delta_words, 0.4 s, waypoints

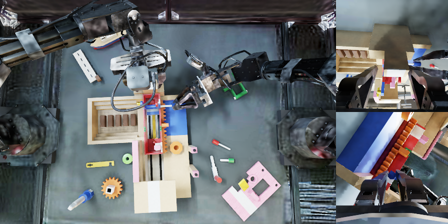R 31 614 100, -88 24 -41, 2 -84 -54, 13. L -59 564 143, 9 86 -51, 99 -2 14, 56. Camera 699, 0 99 12, 100 0 0

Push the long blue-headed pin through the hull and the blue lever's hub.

R left 7 away 1 tipaway 0 close 13 L right 5 down 7 near 21 tipnear 1 cw 3 tipleft 1 open 1
